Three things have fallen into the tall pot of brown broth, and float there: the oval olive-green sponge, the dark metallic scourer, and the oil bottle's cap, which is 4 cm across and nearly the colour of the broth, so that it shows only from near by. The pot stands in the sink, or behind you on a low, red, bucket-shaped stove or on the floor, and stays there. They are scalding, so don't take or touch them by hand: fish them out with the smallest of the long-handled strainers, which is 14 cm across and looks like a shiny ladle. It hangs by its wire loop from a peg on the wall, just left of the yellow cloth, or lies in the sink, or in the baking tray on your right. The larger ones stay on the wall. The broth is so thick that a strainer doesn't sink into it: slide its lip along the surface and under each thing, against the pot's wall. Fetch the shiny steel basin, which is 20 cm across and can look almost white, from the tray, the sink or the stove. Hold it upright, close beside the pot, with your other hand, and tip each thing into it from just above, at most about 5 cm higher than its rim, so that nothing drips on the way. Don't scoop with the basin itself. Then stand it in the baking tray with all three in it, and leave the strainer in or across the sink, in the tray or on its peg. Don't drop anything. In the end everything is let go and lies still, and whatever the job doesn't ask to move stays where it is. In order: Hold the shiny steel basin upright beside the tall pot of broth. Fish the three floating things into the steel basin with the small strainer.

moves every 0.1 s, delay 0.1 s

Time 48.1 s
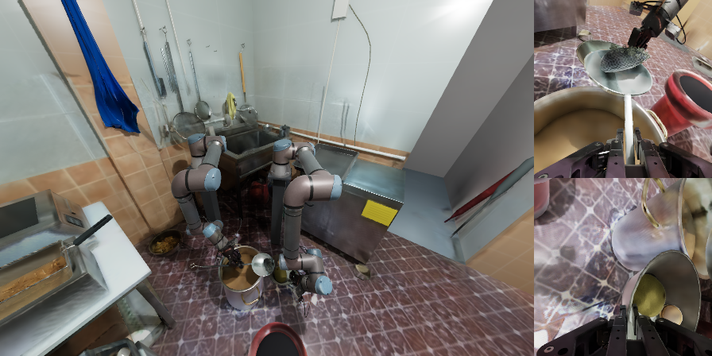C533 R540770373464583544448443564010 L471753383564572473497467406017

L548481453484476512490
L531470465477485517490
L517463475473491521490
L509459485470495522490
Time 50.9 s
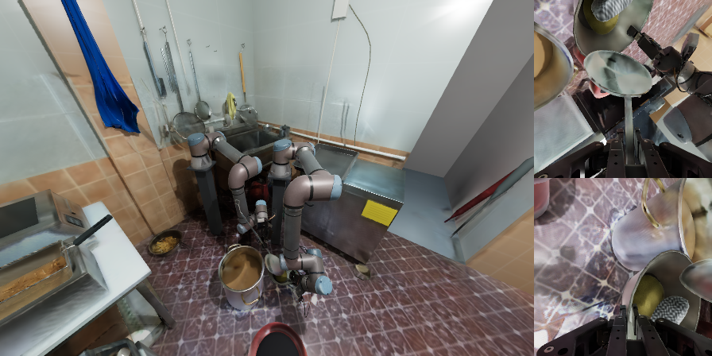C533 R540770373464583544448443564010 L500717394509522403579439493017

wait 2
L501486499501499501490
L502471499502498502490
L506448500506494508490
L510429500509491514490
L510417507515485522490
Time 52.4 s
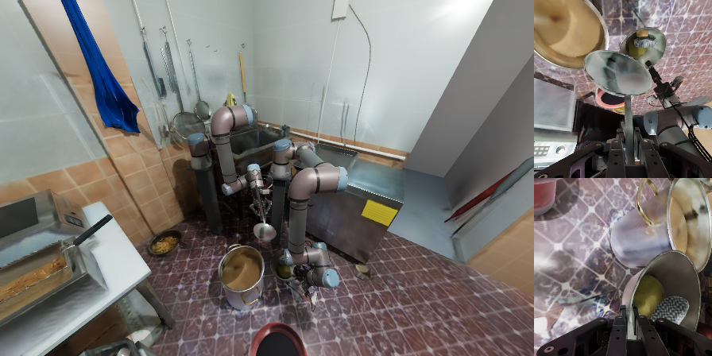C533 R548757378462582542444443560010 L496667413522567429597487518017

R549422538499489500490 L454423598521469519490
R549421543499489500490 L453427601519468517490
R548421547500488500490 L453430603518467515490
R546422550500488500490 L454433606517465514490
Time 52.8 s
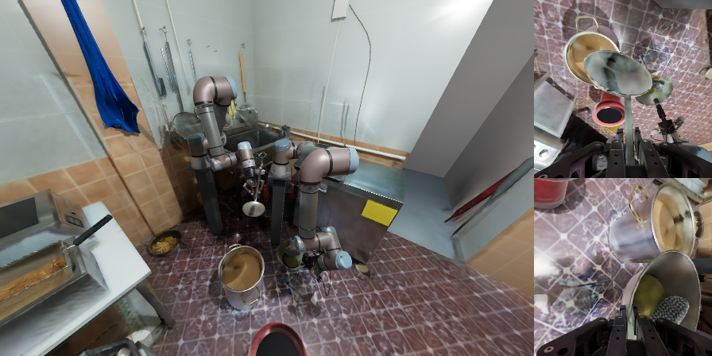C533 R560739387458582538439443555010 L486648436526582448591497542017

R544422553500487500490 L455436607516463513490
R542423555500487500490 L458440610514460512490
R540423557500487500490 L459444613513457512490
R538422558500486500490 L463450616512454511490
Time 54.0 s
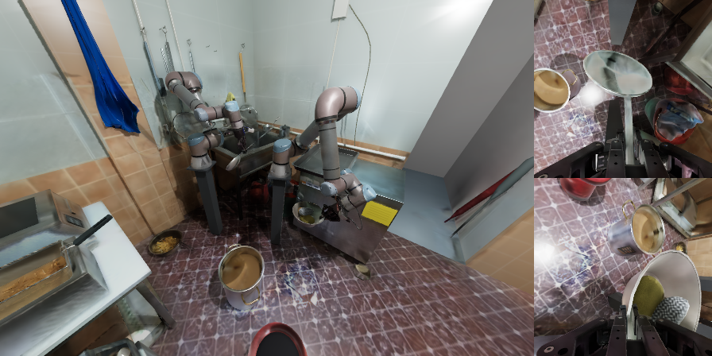C533 R587681426447582520423443529010 L463615520516598511504488599017

R526414552500481500490 L469464629512460521490
R526415553500480500490 L468462627510461523490
R526416554500480500490 L468461626507462525490
R520436542500484500490 L475469596504471519490
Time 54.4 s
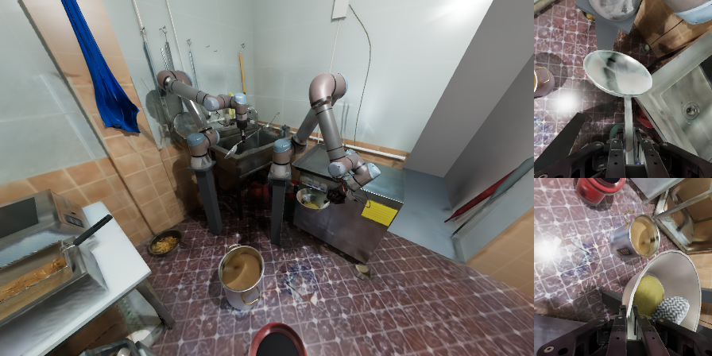C533 R593661438444582512419443516010 L457607551493597522474477594017

R513457529500489500490 L482479565502480513490
R507475517500494500490 L489488537501489508490
R503487508500497500490 L494494519501494504490
R502494504 L497497509500497502490
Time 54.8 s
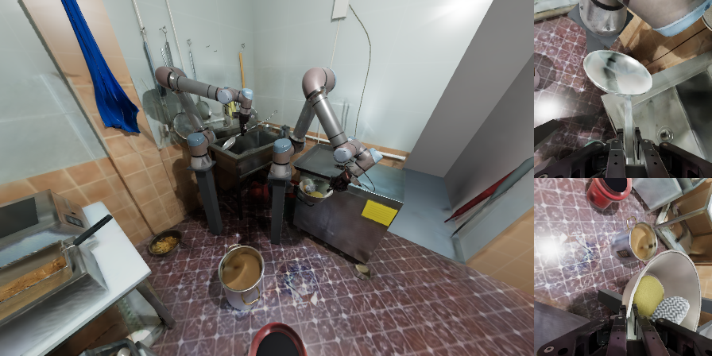C533 R596651445443582507418443509010 L453602566479595522462472588017

R501497501 L498498505
L499499502
hold
hold
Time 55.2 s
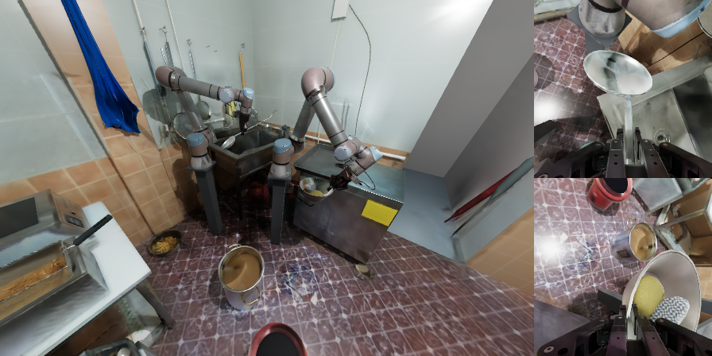C533 R597650446443582506418443509010 L452601567477595521461471587017

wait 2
R508483514500495500490 L498495530499492507490
R516464529500490500490 L496490562498483513490
R524449546500485500490 L499495592495475519490
R530440558500482500490 L503503611492471522490
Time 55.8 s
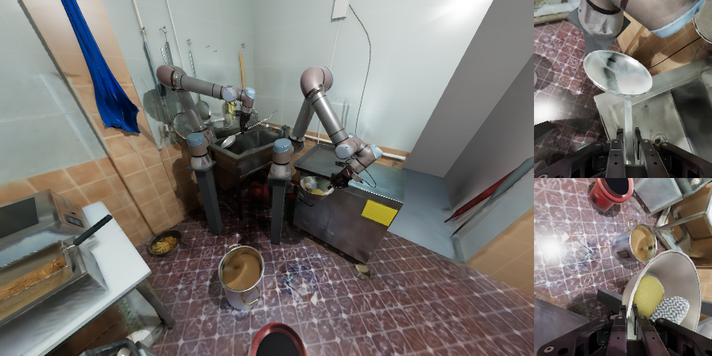C533 R599645449443582503418443504010 L452600576470594518456469584017

R534440568500481500490 L508521618489471522490
R536443574500480500490 L512537619487472520490
R538450580500481500490 L513556615487475517490
R539457584500481500490 L513570610487477514490
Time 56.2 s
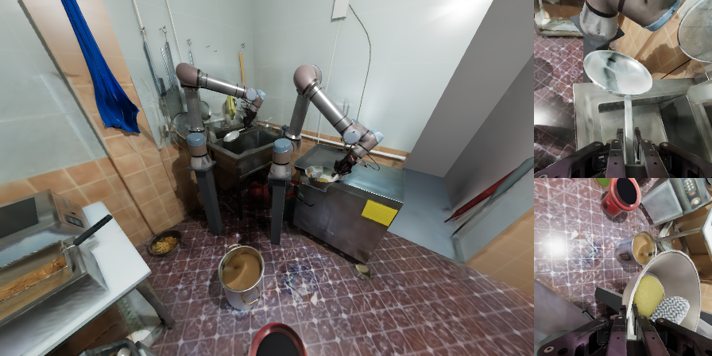C533 R608631465443582494418443491010 L455604603451587501442467575017

R539465589500483500490 L509582602487480512490
R539472591500484500490 L506591596487481510490
R538481594500486500490 L500599587488483509490
R537489596500487500490 L495604579488484507490
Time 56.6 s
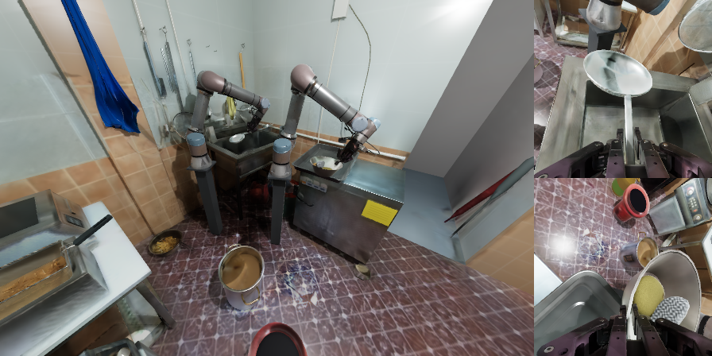C533 R617622486445582486420443480010 L458624627444581483434469568017

R534496598500489500490 L491611567490487506490
R531501600500490500490 L489615556491488505490
R527507600500491500490 L490621540494492503490
R523512601500493500490 L492625527495494502490
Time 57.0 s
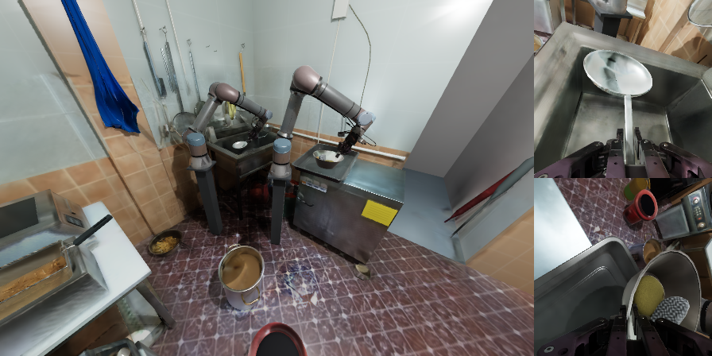C533 R626621509447583481422444472010 L457650643443577470428471563017

R518526594500494500490 L494625516497496501490
R514538587500495501490 L496623508
R509548566500497501490 L497611504
R505555547 L498599502
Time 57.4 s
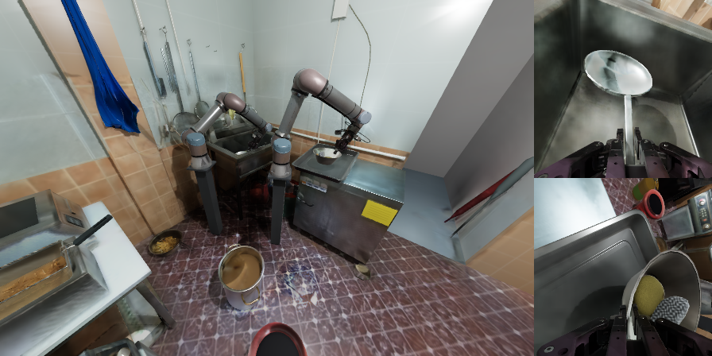C533 R631628531448582478424443468010 L456679647444575467426472561017

R502551529 L498578501
R501544517 L498561500
R499531509 L498540500
R499520505 L498525500
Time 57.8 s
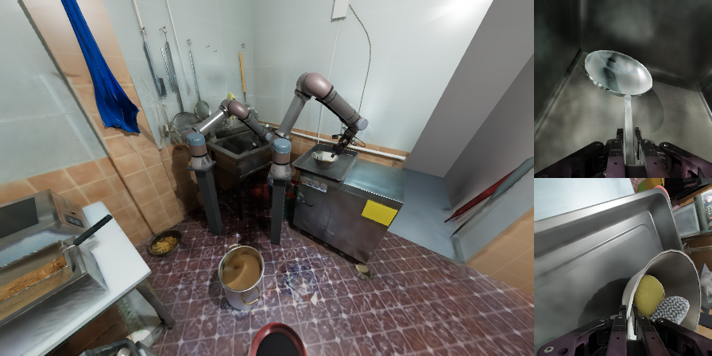C533 R632639538448582478424443468010 L456697647444575466426472561017

R498511503 L498514500
R498506502 L499507500
R498503501 L499503500
hold
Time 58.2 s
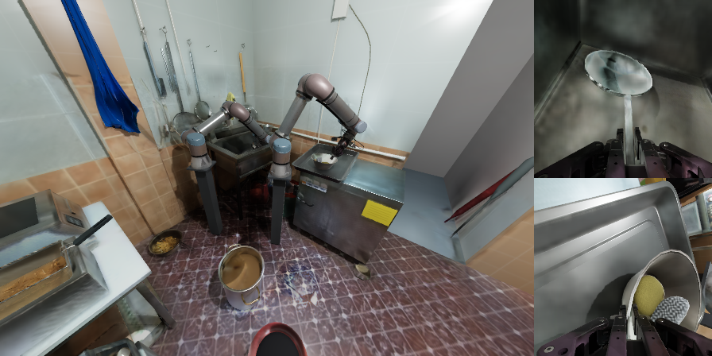C533 R632642538448582478424443468010 L455701647444575466426472561017

hold
L500498500
L500498500
L500498500
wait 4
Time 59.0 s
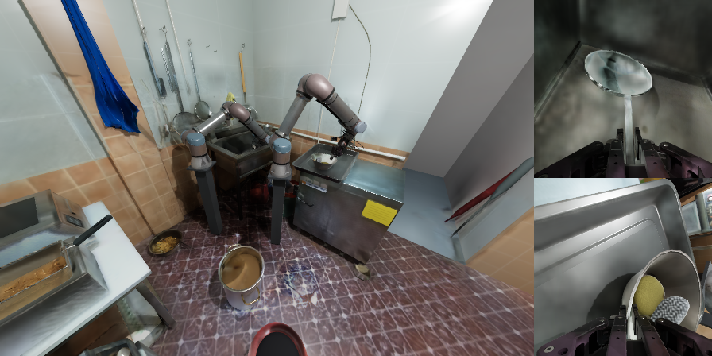C533 R631642539447582478425443468010 L455701647443575466426472561017

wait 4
R500502500 L500502500
R500503500 L500503500
R500504500 L500503500
R500504500 L500503500
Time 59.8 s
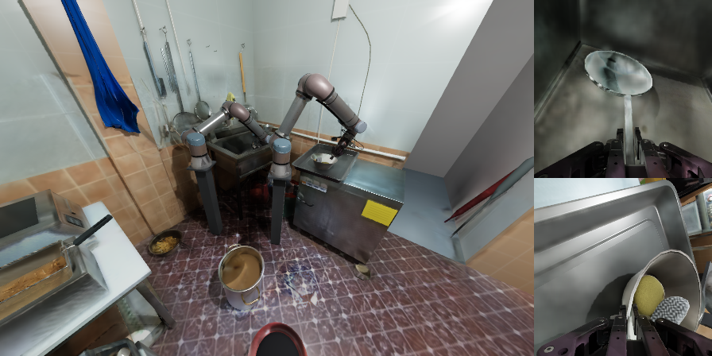C533 R632642539448582478424443468010 L455701647444575466426472561017

R499504500 L500504500
R499505500 L500505500
R498505500 L500506500
R498505500 L500506500
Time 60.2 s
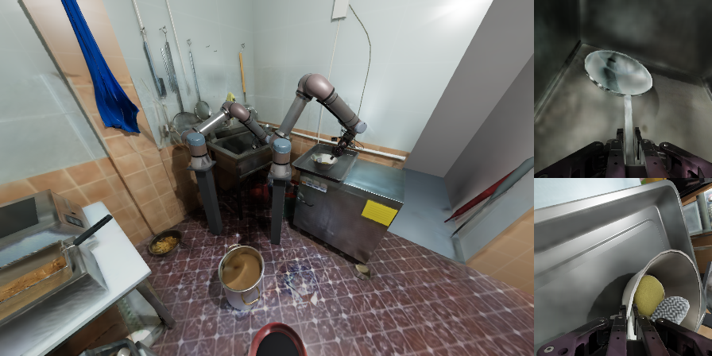C533 R632642539448582478424443468010 L455702647444575466426472561017

R498506500 L500505500
R498506500 L500505500
R500500500 L500500500
L500500500
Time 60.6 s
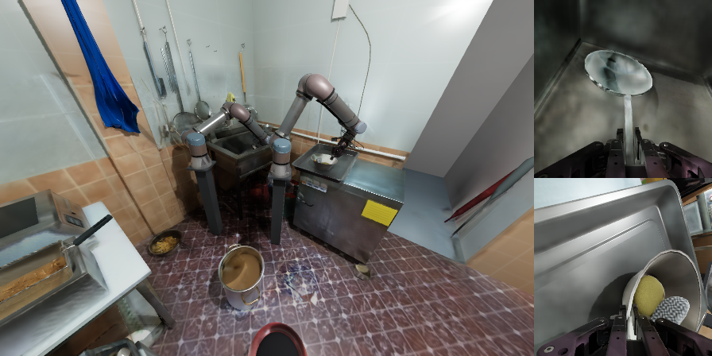C533 R632643538448583478424444468010 L455703647444575466426472561017

R500499500
R500498500
hold
R500499500500500500516 L500500500
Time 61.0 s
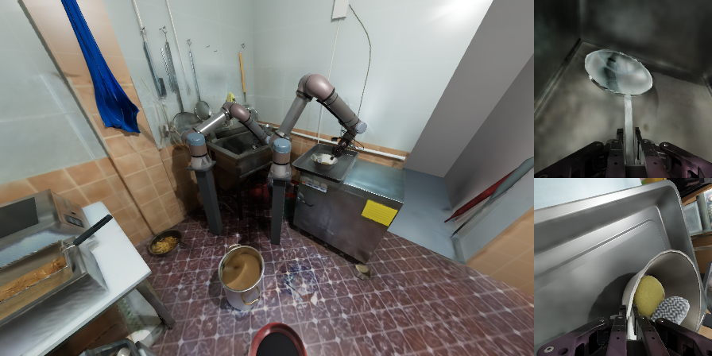C533 R632642538448582478424443468010 L455703647444575466426472561017

R499499500500500500516 L500501500
R499500500500500500516 L500502500
R499500500500500500516 L500502500
R499500500500500500515 L500503500
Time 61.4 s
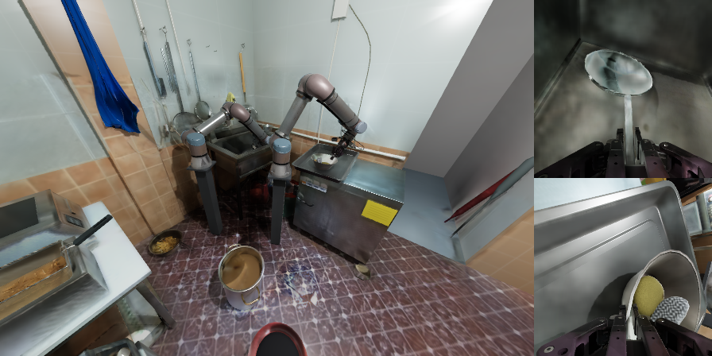C533 R632642538448582478424443468026 L455703647444575466426472561017

L500504500
L500505500
L500500500
hold
L500499500
L500498500
L499497499
L499496500
L499496500
L500496500
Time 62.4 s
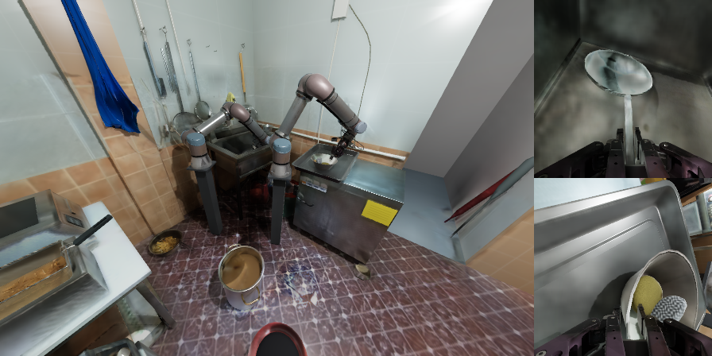C533 R632642538448582478424443468026 L455703647443575466426472561017

L500497500
L500498500
hold
hold
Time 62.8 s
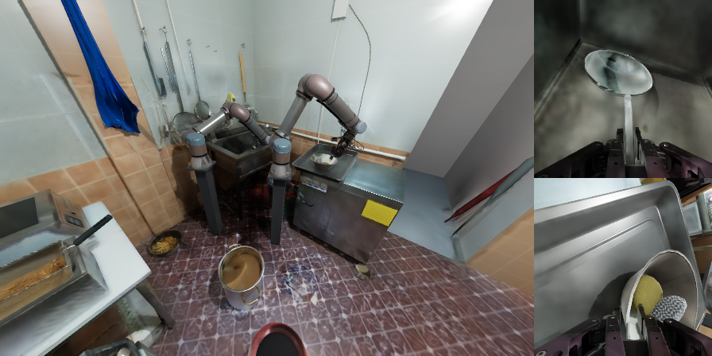C533 R632642538448582478424443468026 L455702647443575466426472561017

hold
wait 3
R500499500 L501500500500500500522
R501499500 L501499501500500500522
L501499501500500500522
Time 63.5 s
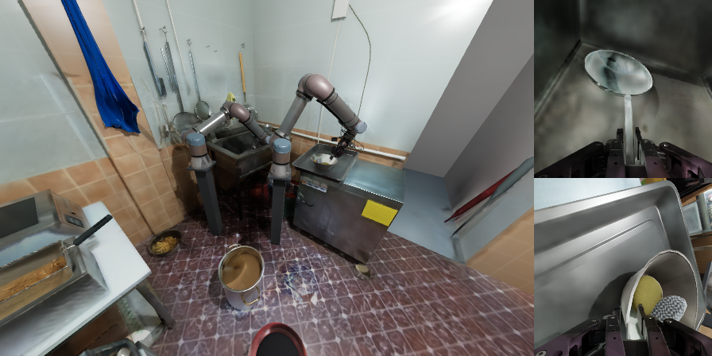C533 R632642538448582478424443468026 L455702647444575466426472561018

L501499501500500500522
R503494501 L501492501500500500520
R506488503 L501485500500500500505
R510478505 L501472500
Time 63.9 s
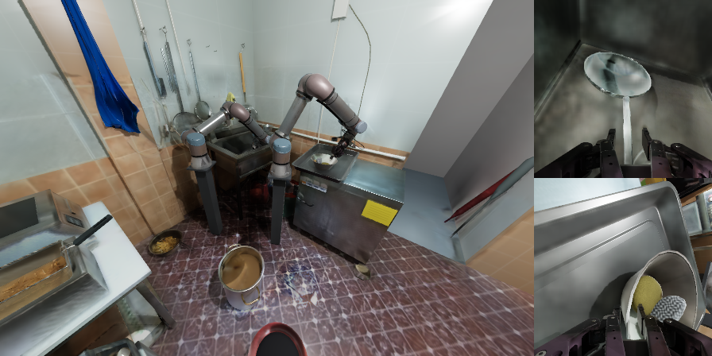C533 R632641538448582478424443468026 L455701647443575466426472561039

R514469507 L501460500
R517456508 L500447500
R518447508 L500437500
R516442507 L500433499
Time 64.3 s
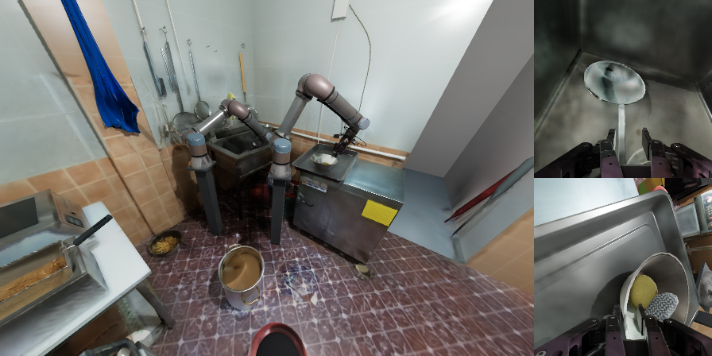C533 R636633540448582477424443468026 L456691647443575466426472561039

R514441506 L499432499
R510447505 L499440499
R508453504 L499447499
R505467503 L499463499
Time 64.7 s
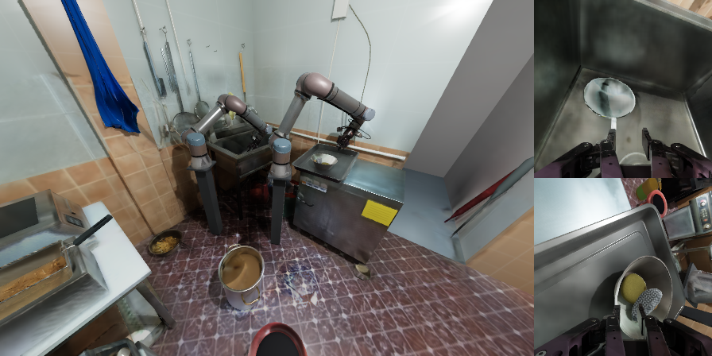C533 R639620541448582477424443468026 L456675647444575466426472561039

R503478502 L500476499
R501488501 L500487499
R500494501 L500494500
R500497501 L500497500
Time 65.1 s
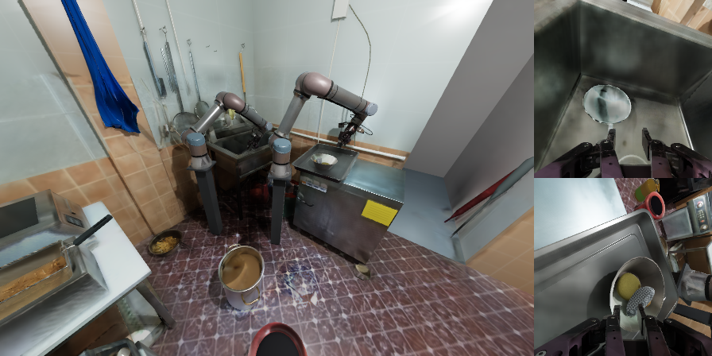C533 R640615542448582477424443468026 L455669647443575466426472561039

hold
hold
hold
hold
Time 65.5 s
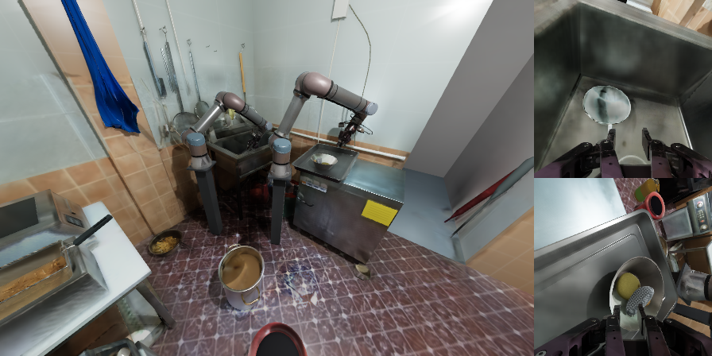C533 R640615542448582478424443468026 L455669647443575466426472561039

hold
hold
hold
hold
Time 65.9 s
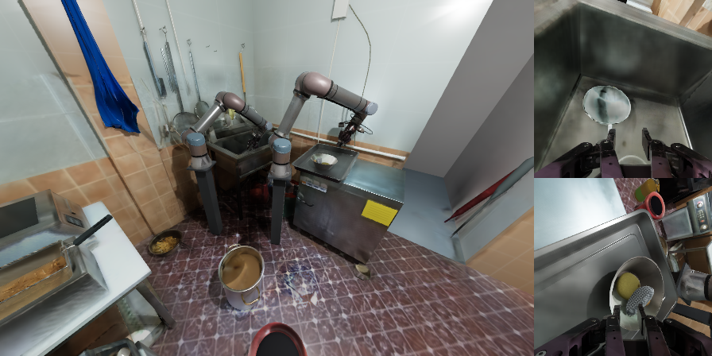C533 R640615542448582478424443468026 L455669647443575466426472561039

hold
hold
hold
hold
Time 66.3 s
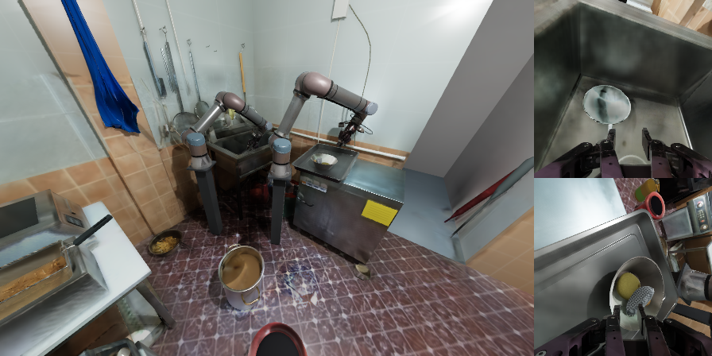C533 R640615542448582478424443468026 L455669647443575466426472561039

hold
hold
hold
hold
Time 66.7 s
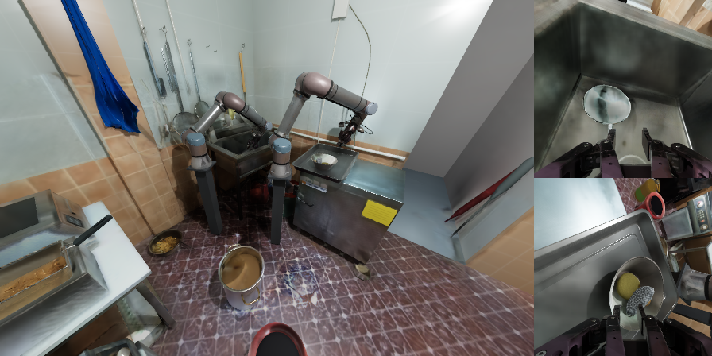C533 R640615542448582478424443468026 L455669647443575466426472561039

done
